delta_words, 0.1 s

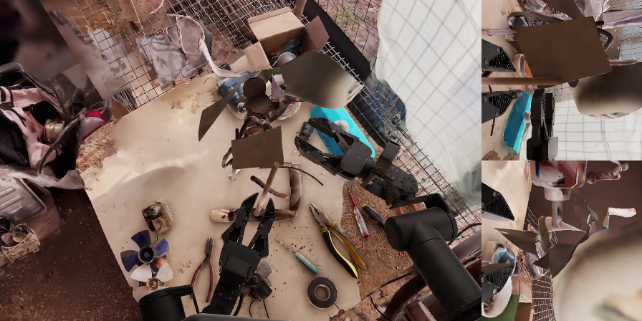R 148 770 400, -81 1 59, 59 -2 81, 55. L 39 748 215, 36 13 92, 93 6 -37, 27. Camera 920, -1 92 38, 100 1 0

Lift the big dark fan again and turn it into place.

R right 5 up 1 near 3 tipaway 0 open 1 L left 4 down 8 near 7 tipnear 1 cw 1 open 1
